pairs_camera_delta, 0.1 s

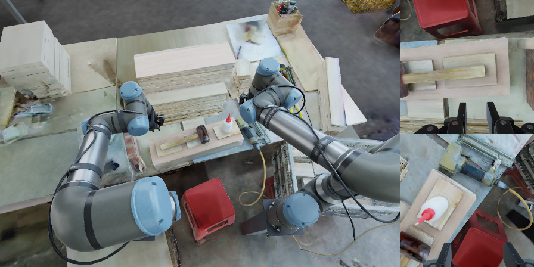R 243 -97 1034, 0 47 88, 78 55 -29, 60. L -221 -24 1043, 11 45 89, -97 25 -1, 26. Camera 1242, 0 -47 -88

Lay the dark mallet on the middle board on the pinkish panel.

done
